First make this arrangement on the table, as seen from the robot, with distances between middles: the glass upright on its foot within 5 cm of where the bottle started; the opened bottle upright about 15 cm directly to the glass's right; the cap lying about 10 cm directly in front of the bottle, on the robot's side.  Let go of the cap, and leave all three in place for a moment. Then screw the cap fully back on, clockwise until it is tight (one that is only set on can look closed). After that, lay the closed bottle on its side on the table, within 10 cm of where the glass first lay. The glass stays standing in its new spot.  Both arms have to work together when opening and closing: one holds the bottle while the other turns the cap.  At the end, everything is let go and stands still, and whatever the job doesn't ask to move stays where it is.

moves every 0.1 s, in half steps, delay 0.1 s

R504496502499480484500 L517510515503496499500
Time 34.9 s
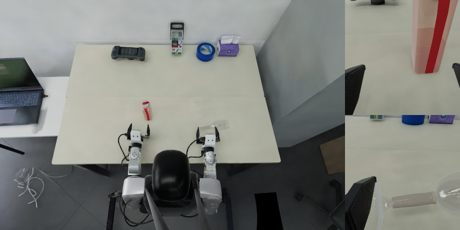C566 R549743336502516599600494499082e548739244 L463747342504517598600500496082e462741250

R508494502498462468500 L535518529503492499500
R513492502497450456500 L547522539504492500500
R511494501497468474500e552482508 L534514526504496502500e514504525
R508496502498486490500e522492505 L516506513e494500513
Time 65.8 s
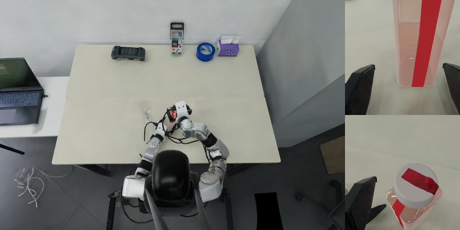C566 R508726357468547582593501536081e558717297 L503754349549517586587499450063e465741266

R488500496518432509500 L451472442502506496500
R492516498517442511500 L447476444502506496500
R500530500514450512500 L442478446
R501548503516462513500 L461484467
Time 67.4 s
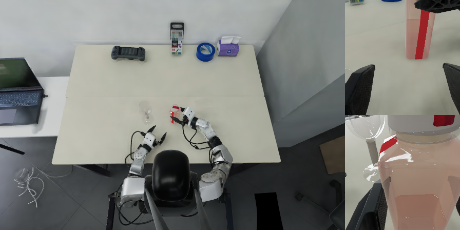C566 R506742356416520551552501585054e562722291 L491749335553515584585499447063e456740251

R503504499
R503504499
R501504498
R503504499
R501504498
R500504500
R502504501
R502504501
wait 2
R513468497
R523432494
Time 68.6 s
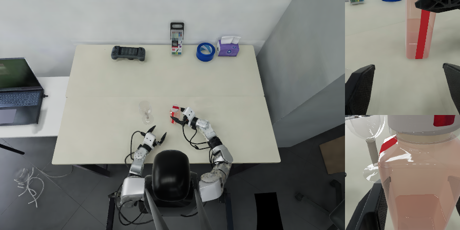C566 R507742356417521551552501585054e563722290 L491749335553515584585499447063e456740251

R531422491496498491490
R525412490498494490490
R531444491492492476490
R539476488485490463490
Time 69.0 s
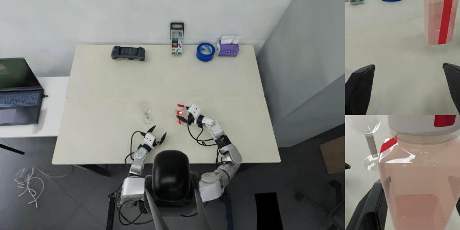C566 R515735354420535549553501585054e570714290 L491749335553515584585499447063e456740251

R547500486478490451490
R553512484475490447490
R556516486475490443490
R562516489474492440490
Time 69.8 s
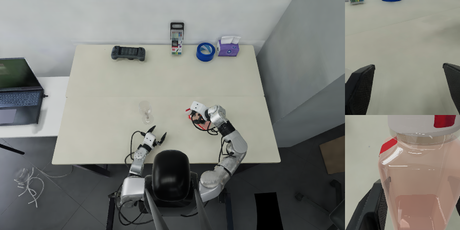C566 R537741348462590519542498591054e569695298 L491749335553515584585499447063e456740251

R569536492476492436490
R572538494476492436490
R566536497478492442490
R562530502481492448490
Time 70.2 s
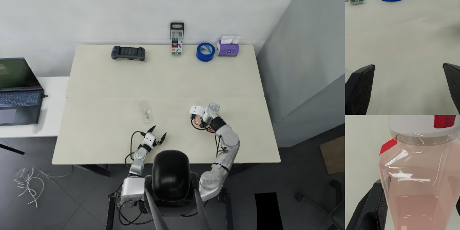C566 R548750344497600500537501593054e561693303 L491749335553515584585499447063e456740251

R546532507491494464490
R530538511498494477490
R516540513502496487490
R507534517505496494490
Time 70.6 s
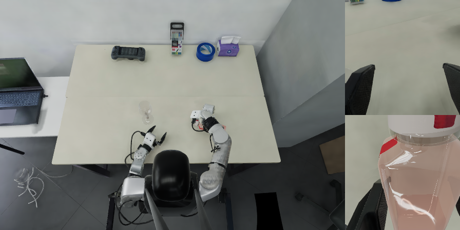C566 R554759342517598490535504594054e554697306 L491749335553515584585499447063e456740251

R504512518506496496490
R502508514505494498490
R500508509504494497490
R499508506504494497490
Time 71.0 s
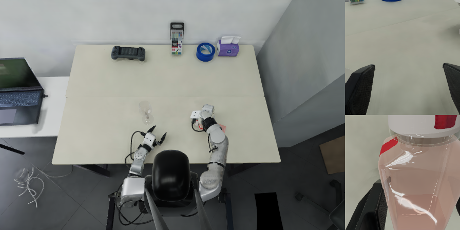C566 R555761343518598491536502593054e552700306 L491749335553515584585499447063e456740251

R499506506504494497490
R499506506504494497490
R499508506503494499490
R497506505503492499490
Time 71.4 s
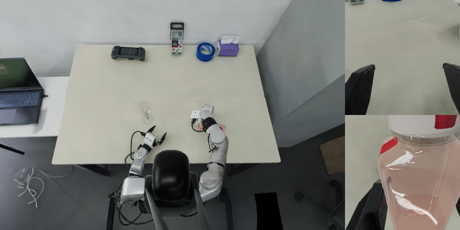C566 R555761343518598491536501593054e552700306 L491749335553515584585499447063e456740251

R499498506503492499521
R497488505501494498521
R498486504501496498517
R500482509
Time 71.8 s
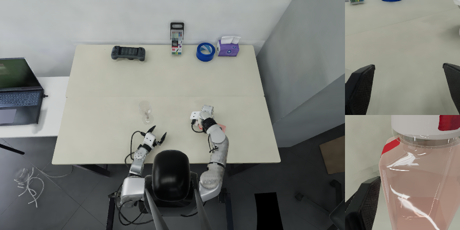C566 R555761343519598491534502594072e553699306 L491749335553515584585499447063e456740251

R497462510510496498508
R496444507517496497508
R492430503521496497500
R484430501521494499500
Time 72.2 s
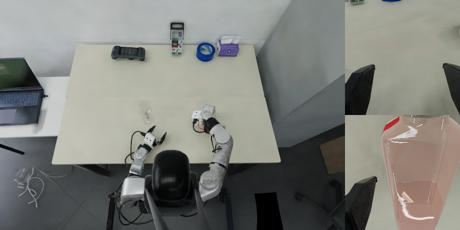C566 R557755342521598496535496594081e557695305 L491749335553515584585499447063e456740251

R481428502521494499500
R483428503522494500500
R485450504515496501500
R486474506510496503500
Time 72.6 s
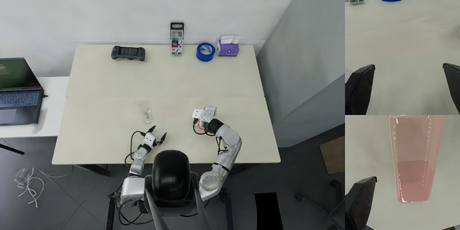C566 R557744341524597506534486593081e562688303 L491749335553515584585499447063e456740251

R487488512505496503500
R489488512505496503500
R491488513505498503500
R491488513505498503500
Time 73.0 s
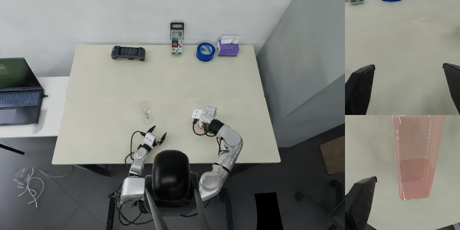C566 R556743340523597507534485593081e563687302 L491749335553515584585499447063e456740251

R492492512
R492494507
R496496504
hold
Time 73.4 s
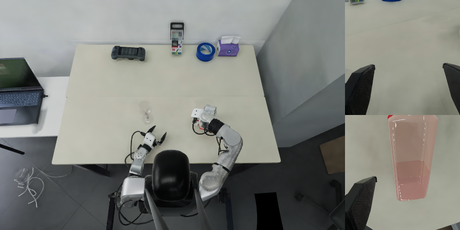C566 R555742342522597509533484593081e563687302 L491749335553515584585499447063e456740251

hold
hold
hold
hold
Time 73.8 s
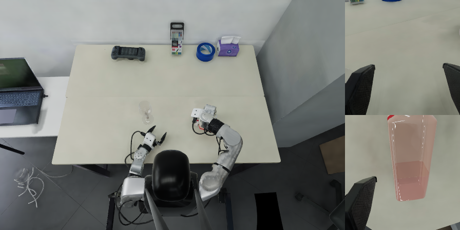C566 R555742342522597509533483593081e563687302 L491749335553515584585499447063e456740251

hold
hold
hold
hold
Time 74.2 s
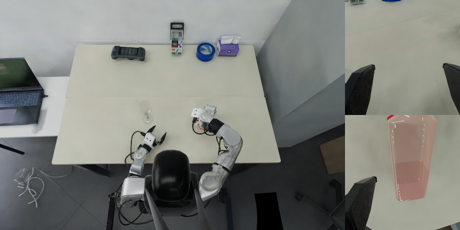C566 R555742342522597510533483593081e563686302 L491749335553515584585499447063e456740251

hold
hold
hold
hold
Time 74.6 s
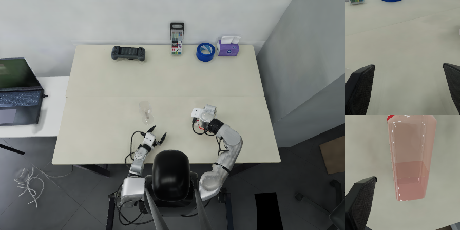C566 R555742342522597510533483593081e563686302 L491749335553515584585499447063e456740251

done
